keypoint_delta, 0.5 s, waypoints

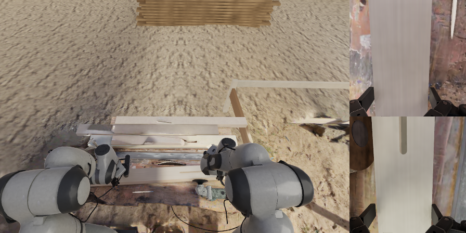R 270 1107 448, 0 100 0, -5 0 100, 88. L -340 1106 416, 0 100 0, 5 0 -100, 88. Camera 1150, 0 78 63, 100 -1 0

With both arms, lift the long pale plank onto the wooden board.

R501519501499500505500500496 L500520501501500504502500495
